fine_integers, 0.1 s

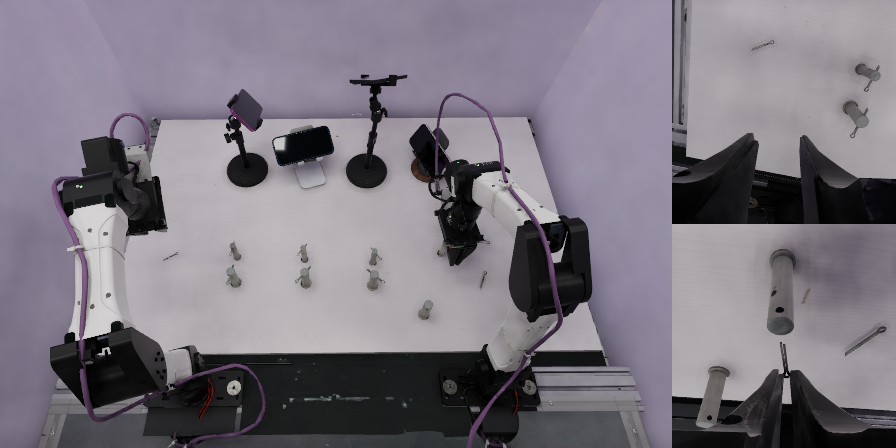R 271 -257 69, -2 0 -100, 12 -99 -1, 5. L 266 372 222, 49 10 -87, 21 -98 0, 30. Camera -183 13 960, 52 0 -85, 0 -100 0
27074,-25722,6890,-31308,-1822,367,489,26610,37154,22192,-29676,-3091,-7893,3033

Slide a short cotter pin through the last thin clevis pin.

27550,-25743,6867,-31244,-1488,237,0,26611,37157,22204,-29674,-3090,-7918,3034
